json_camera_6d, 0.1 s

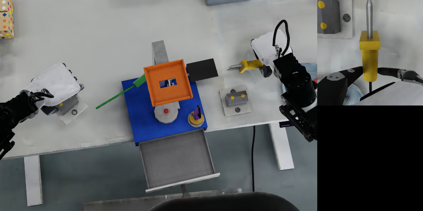R 263 -110 1196, -8 29 95, -23 -93 27, 21, tips -15 123 191, -16 172 200, -26 128 150, -48 134 144, -69 139 137. L -227 -11 1125, 10 44 89, 71 -66 24, 51, tips 57 120 194, 59 192 202, 60 135 146, 80 139 136, 101 145 128. Camera 1181, 0 -29 -96
{"right": {"position": [0.263, -0.110, 1.196], "rotation": [-0.969, 0.201, -0.147, -0.234, -0.934, 0.269], "gripper": 0.021, "thumb": [-0.015, 0.123, 0.191], "index": [-0.016, 0.172, 0.200], "middle": [-0.026, 0.128, 0.150], "ring": [-0.048, 0.134, 0.144], "little": [-0.069, 0.139, 0.137]}, "left": {"position": [-0.227, -0.011, 1.125], "rotation": [-0.694, -0.611, 0.380, 0.712, -0.660, 0.240], "gripper": 0.051, "thumb": [0.057, 0.120, 0.194], "index": [0.059, 0.192, 0.202], "middle": [0.060, 0.135, 0.146], "ring": [0.080, 0.139, 0.136], "little": [0.101, 0.145, 0.128]}}

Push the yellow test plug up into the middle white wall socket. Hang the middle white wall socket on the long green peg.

{"right": {"position": [0.259, -0.112, 1.189], "rotation": [-0.964, 0.188, -0.187, -0.233, -0.936, 0.264], "gripper": 0.002, "thumb": [-0.015, 0.123, 0.191], "index": [-0.016, 0.172, 0.200], "middle": [-0.026, 0.128, 0.150], "ring": [-0.048, 0.134, 0.144], "little": [-0.069, 0.139, 0.137]}, "left": {"position": [-0.220, -0.019, 1.109], "rotation": [-0.675, -0.630, 0.384, 0.730, -0.646, 0.223], "gripper": 0.034, "thumb": [0.057, 0.119, 0.194], "index": [0.059, 0.192, 0.202], "middle": [0.060, 0.136, 0.146], "ring": [0.080, 0.139, 0.136], "little": [0.101, 0.145, 0.128]}}
